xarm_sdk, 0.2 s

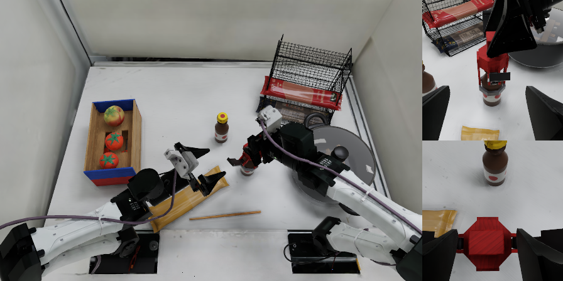R 262 -89 193, 69 55 -46, 62 -78 -1, 60. L 183 36 228, 55 -83 8, -84 -55 0, 79. Camera -155 46 951, 49 -1 -87, 0 -100 1
right.set_servo_cartesian([261.7, -89.0, 193.0, -178.8, -62.7, 37.3])
right.set_gripper_position(579)
left.set_servo_cartesian([182.9, 35.9, 228.0, 3.4, -85.2, 119.8])
left.set_gripper_position(769)

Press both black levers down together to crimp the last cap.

right.set_servo_cartesian([248.1, -99.7, 204.0, -179.0, -61.6, 37.4])
right.set_gripper_position(584)
left.set_servo_cartesian([182.9, 35.9, 227.9, 3.4, -85.2, 119.9])
left.set_gripper_position(774)
